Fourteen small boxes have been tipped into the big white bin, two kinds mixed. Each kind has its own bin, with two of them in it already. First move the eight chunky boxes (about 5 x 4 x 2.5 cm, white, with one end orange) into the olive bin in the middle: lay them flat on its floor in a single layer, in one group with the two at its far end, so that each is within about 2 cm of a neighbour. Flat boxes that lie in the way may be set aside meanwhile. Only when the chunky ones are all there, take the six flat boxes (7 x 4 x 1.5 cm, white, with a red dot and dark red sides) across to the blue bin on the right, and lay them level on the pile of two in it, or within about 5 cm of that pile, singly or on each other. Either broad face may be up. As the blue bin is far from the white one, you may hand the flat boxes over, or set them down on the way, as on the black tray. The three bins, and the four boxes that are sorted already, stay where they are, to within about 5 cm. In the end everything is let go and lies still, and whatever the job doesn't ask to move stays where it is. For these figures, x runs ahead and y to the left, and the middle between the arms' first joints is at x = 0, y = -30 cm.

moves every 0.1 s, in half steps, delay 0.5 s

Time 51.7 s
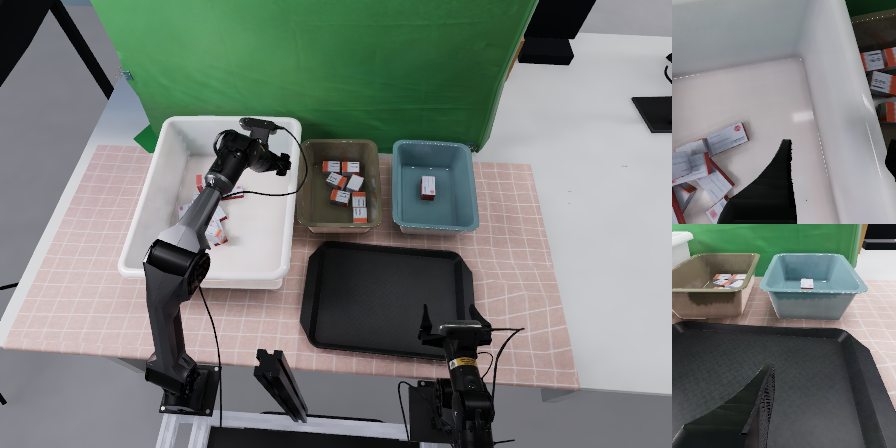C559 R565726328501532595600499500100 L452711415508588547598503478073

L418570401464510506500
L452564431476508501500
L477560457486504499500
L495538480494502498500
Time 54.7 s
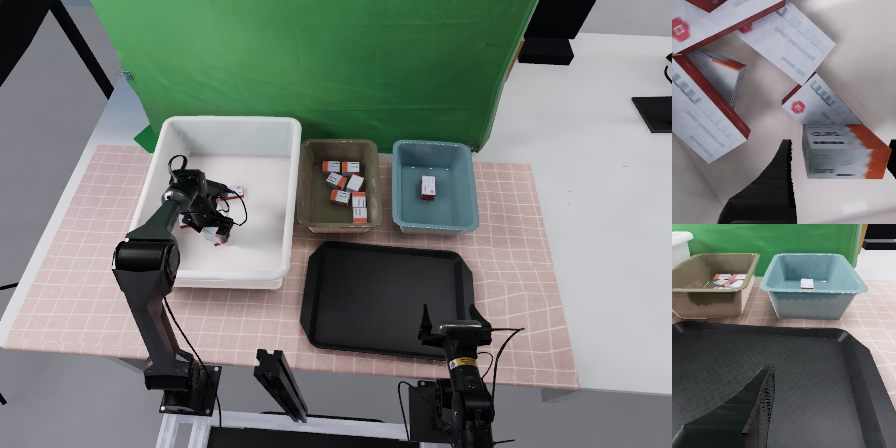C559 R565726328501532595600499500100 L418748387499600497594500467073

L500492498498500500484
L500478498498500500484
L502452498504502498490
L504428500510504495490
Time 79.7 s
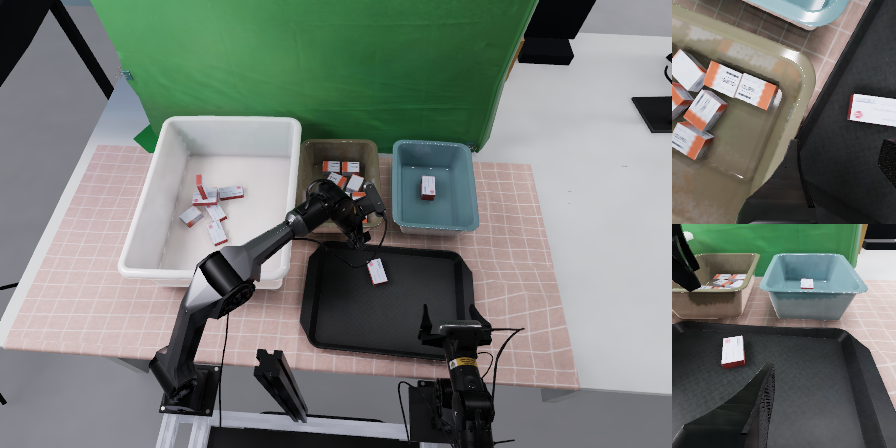C559 R565726328501532595600499500100 L513725380527593524539512409062

L349472559512482507500
L343480549511482509500
L340484541509480510500
L338492532505480512500
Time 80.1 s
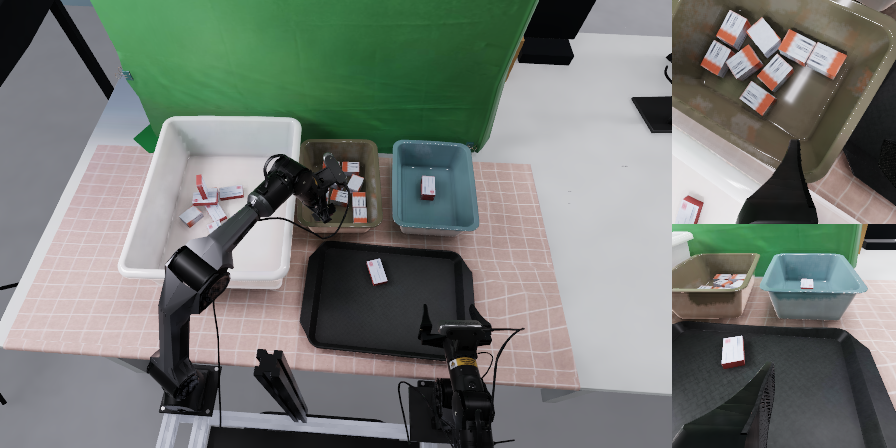C559 R565726328501532595600499500100 L490717394524592532549517415062

L337498524503480512500
L336508510499480514500
L336518502495480514500
L337528490491480513500
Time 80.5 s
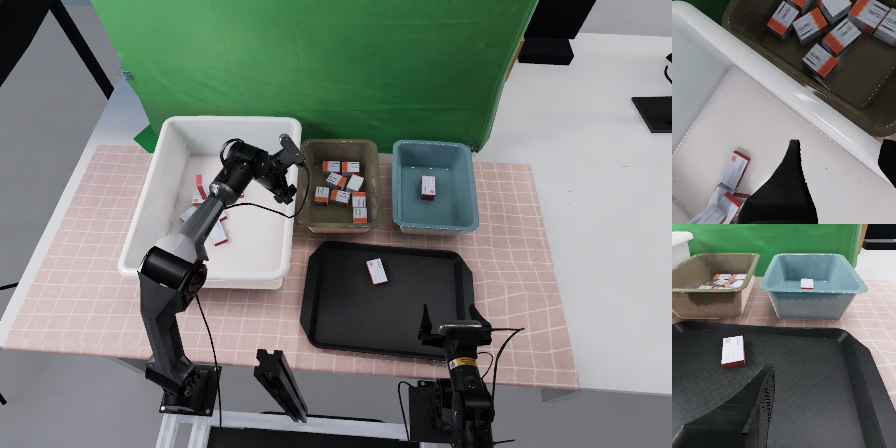C559 R565726328501532595600499500100 L465712404517591539558523422062

L339536479487482513500
L352540471483482511500
L368542466481484509500
L412548473480490505500
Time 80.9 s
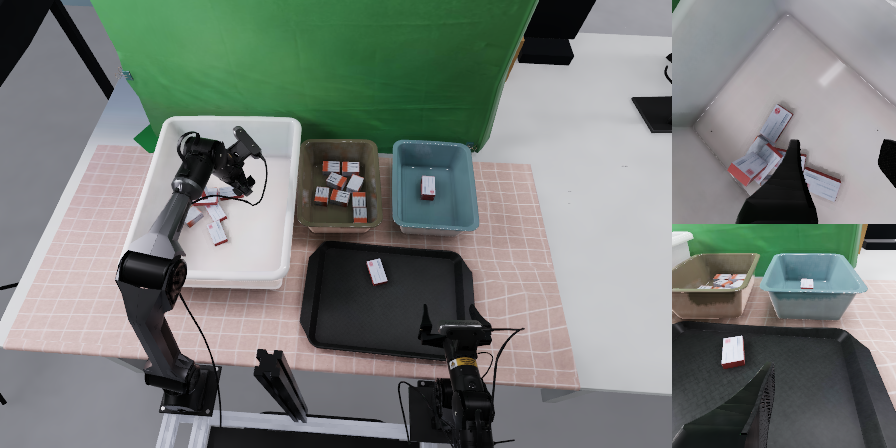C559 R565726328501532595600499500100 L438712407506591541567526430062

L453560485480496503500
L482552493484500501500
L496536492488502501500
L498522492492502502500
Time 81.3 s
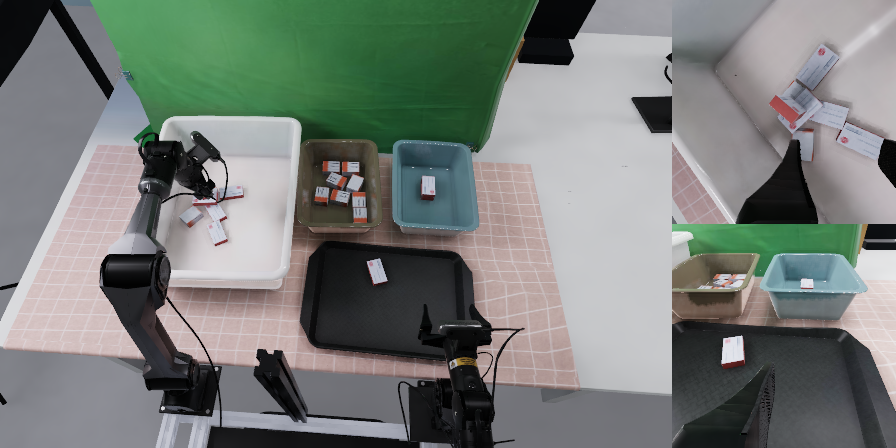C559 R565726328501532595600499500100 L412716405497594535574526437062

L498516492494502502500
L498516492494502502500
L498514492494502500500
L498512494
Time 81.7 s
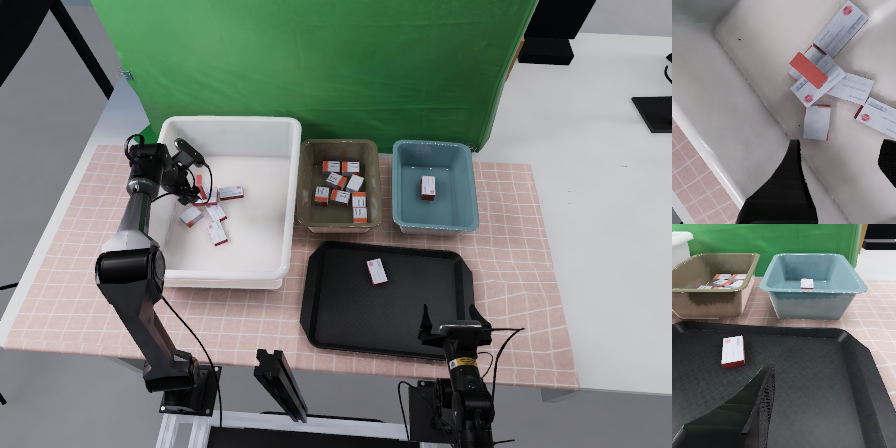C559 R565726328501532595600499500100 L403722403494596529576523439062

L500510496
L500506498
hold
hold
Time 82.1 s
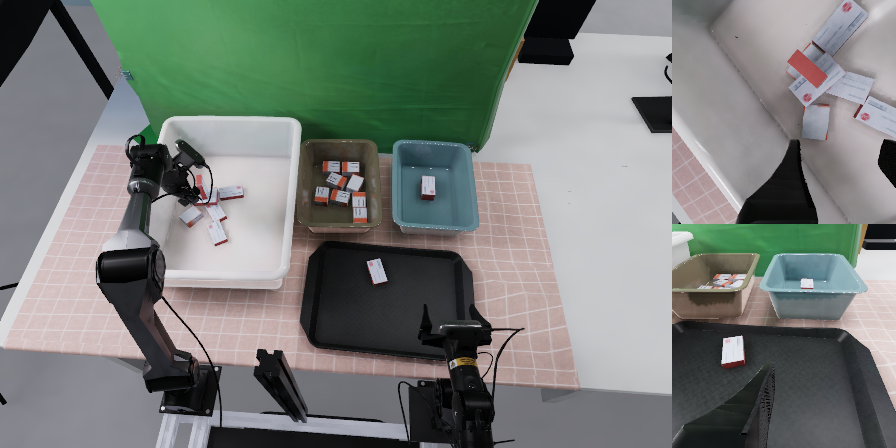C559 R565726328501532595600499500100 L403723403494596528576522439062

hold
hold
L500500508500510506500
L503500516501518510500
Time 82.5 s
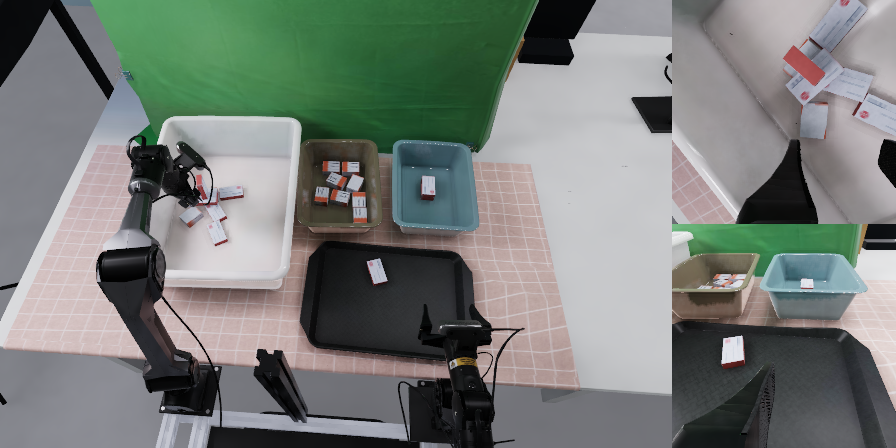C559 R565726328501532595600499500100 L403724402495596526575521438062

L506498530499534520500
L513492545502544526500
L517490553502554530500
L519492555502558532500
L519492551500556532500
L519492547500552530500
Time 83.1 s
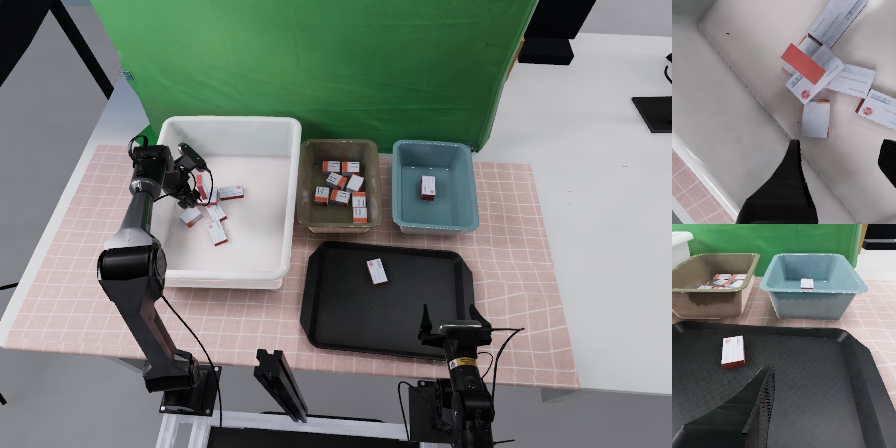C559 R565726328501532595600499500100 L403725403493597525571523433062

L512506541495538522500
L506524540491528517500
L502536532493516510500
L499542524496508504500
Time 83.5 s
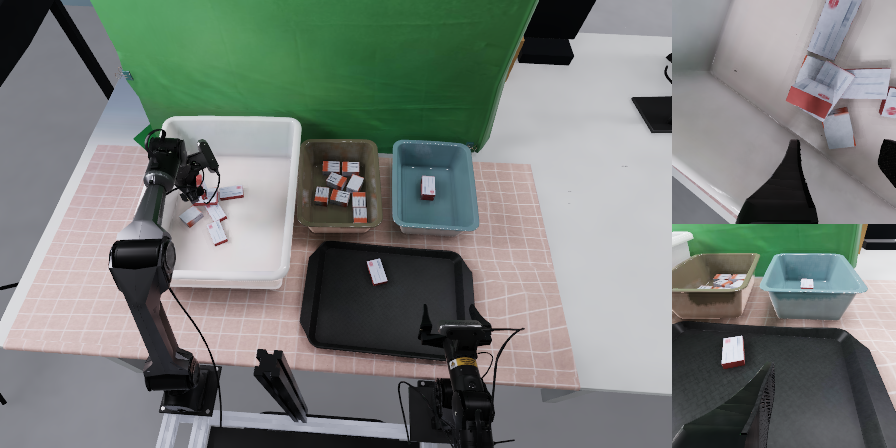C559 R565726328501532595600499500100 L405726411485595528544531416062

L499530518
L499518520
L499508516506502500460
L501502512506500500460
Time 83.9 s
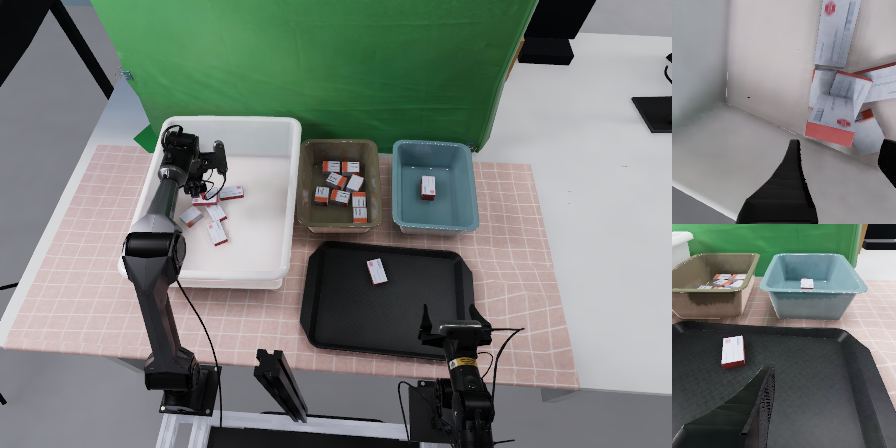C559 R565726328501532595600499500100 L407729417480594527521531407062

L501498510504500500473
L500498508504500500480
L500482506506500500480
L502466504508500502480
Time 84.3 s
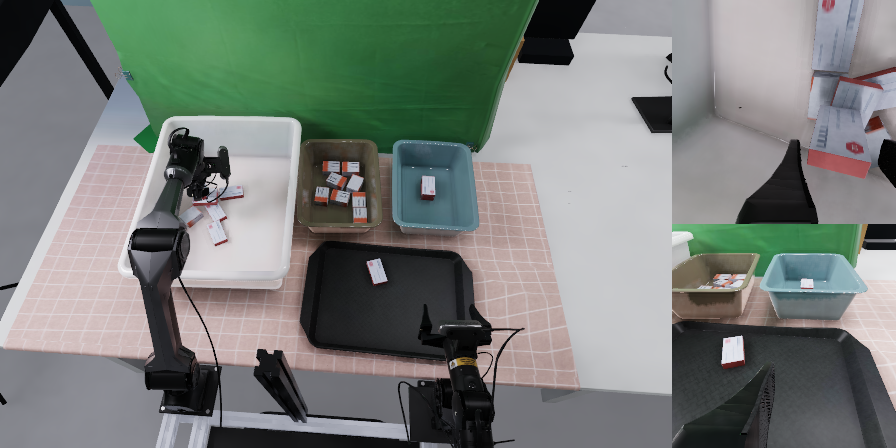C559 R565726328501532595600499500100 L407735419480595525518529406048

L516440503512502497490
L530418502518504493490
L578408501521512481490
L620408503522520471490
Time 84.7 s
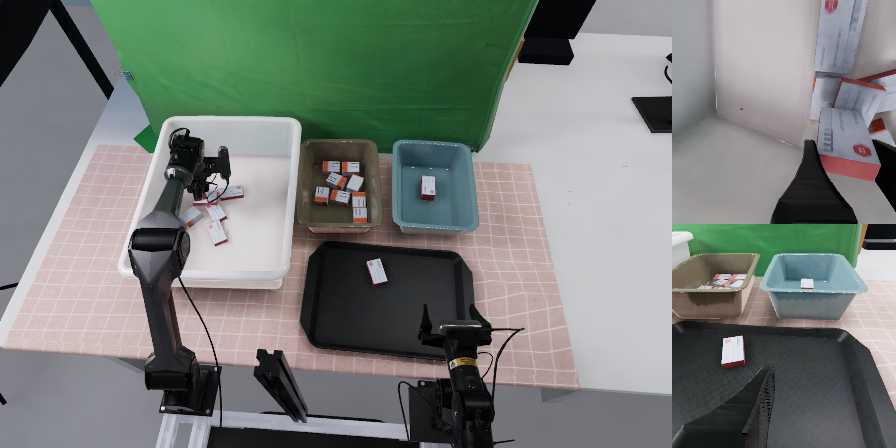C559 R565726328501532595600499500100 L407735419480595525518529406041

L654410499522526463490
L670410496523530457490
L674408488523530455490
L673406482523530453490
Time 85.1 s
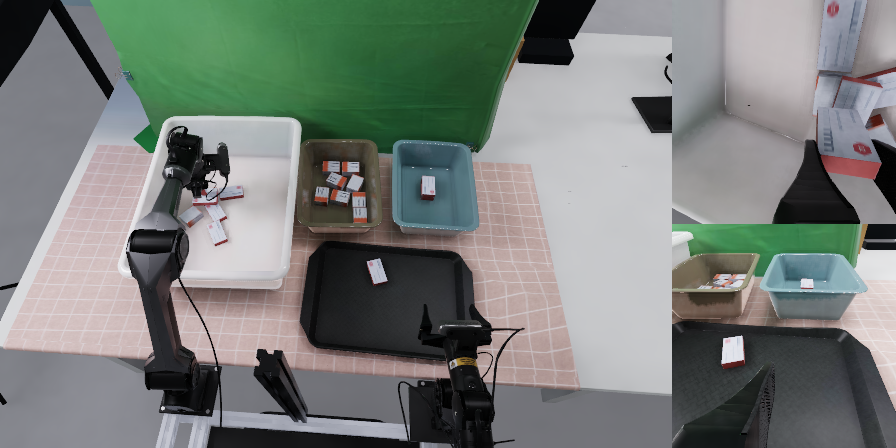C559 R565726328501532595600499500100 L408730419481594529518532407039

L675418470515528453490
L676430462509528451490
L675448452501526452490
L675458446495526452490
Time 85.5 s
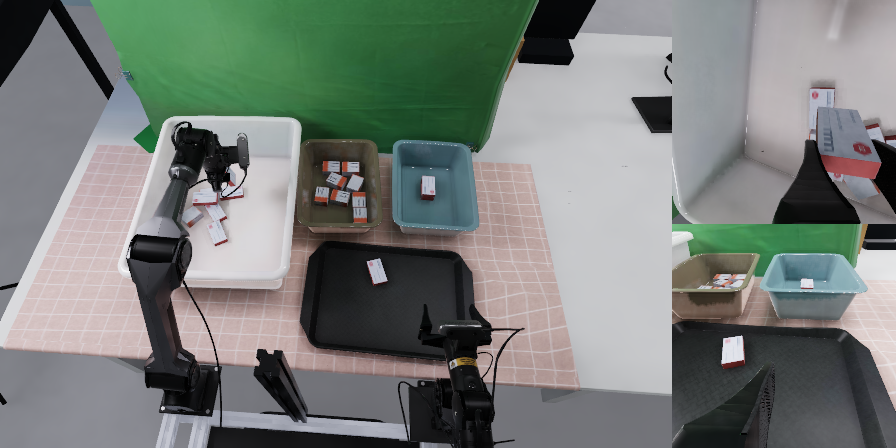C559 R565726328501532595600499500100 L431719419503592538512538408039

L673480436487524457490
L670498430480522459490
L664522424472520464490
L658538421464518466490
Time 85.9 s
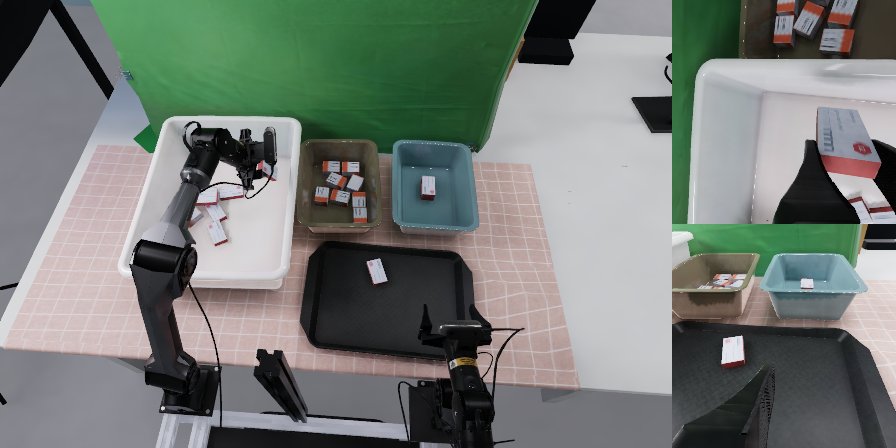C559 R565726328501532595600499500100 L462709413535585540507540408039

L651542415464516466490
L649538409464514464490
L647534403466512464490
L644530401468512462490
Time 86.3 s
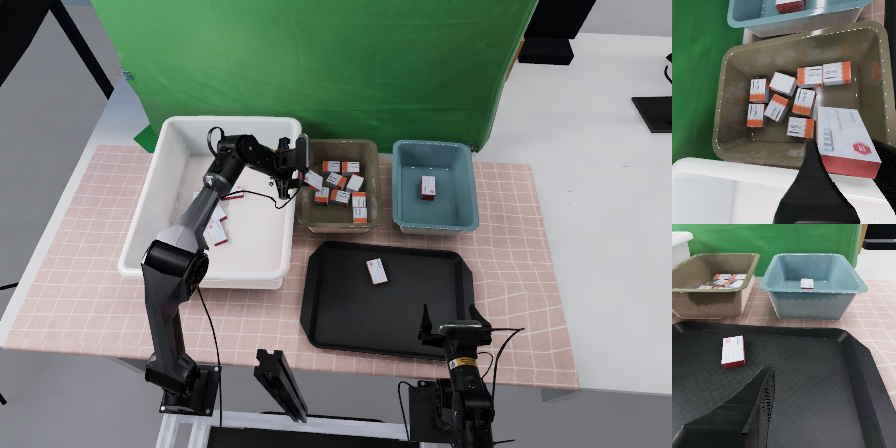C559 R565726328501532595600499500100 L489709402557578525501529404039

L638534398470508462490
L634538396470502460490
L619546403472494466490
L603552412472488474490
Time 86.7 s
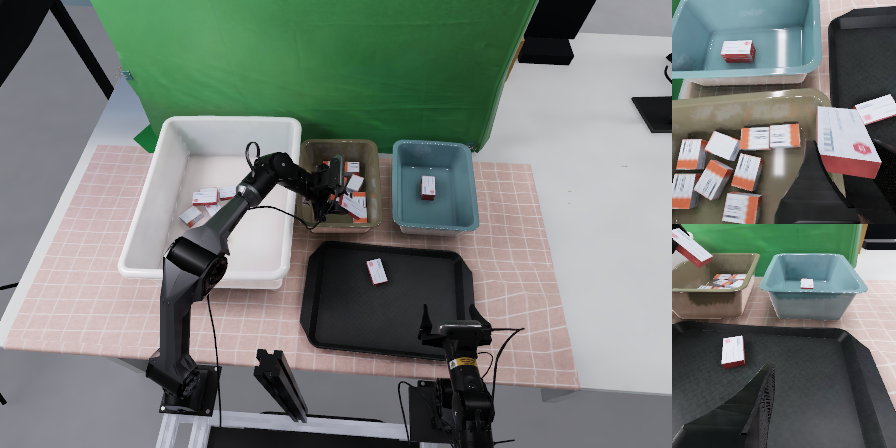C559 R565726328501532595600499500100 L510717389569572505496511401039

L577550443481488483490
L554544473489490489490
L532520492496494492490
L516502501500496494490
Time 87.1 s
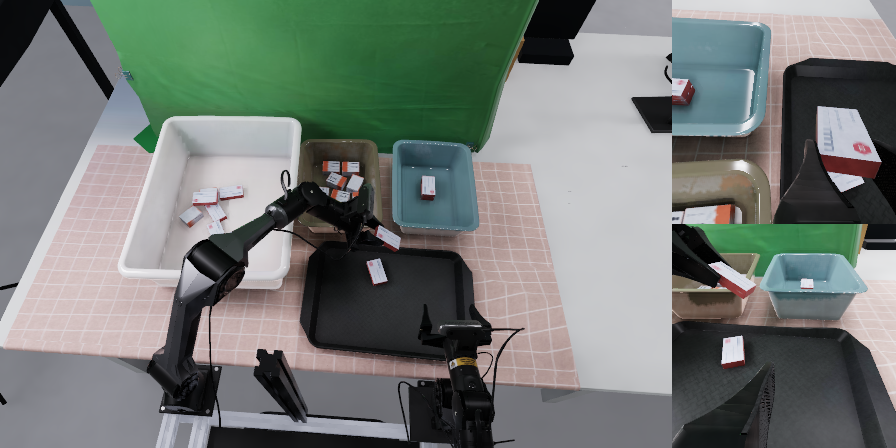C559 R565726328501532595600499500100 L535727369583555489492492401039

L508490502
L506486498
L506488498
L506488498
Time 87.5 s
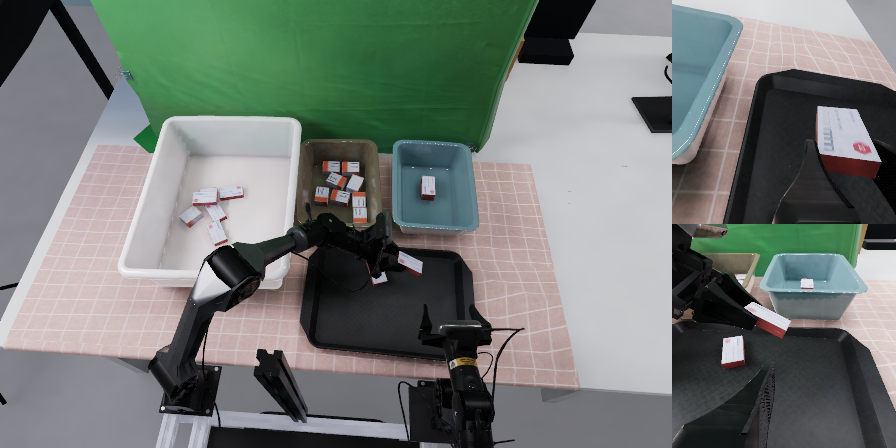C559 R565726328501532595600499500100 L544737361586550489497484401039

L506488498
L504490498
L502492500
L500492500
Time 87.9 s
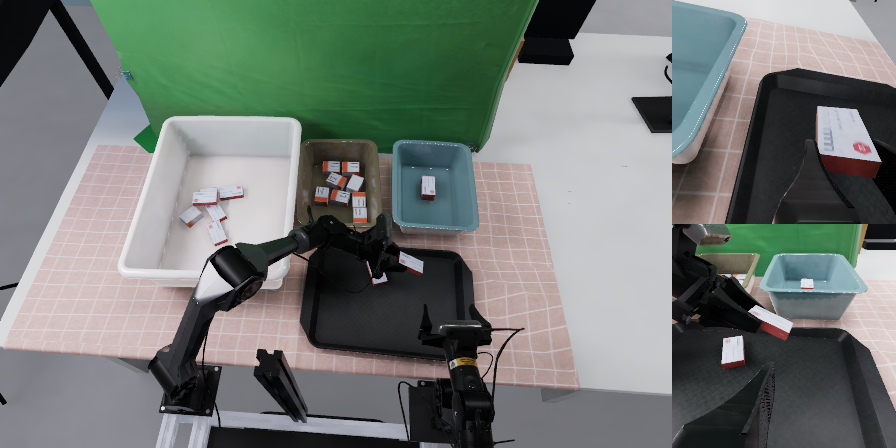C559 R565726328501532595600499500100 L545737362586549490497485401039

L500494500
L500494500
L500496500
hold
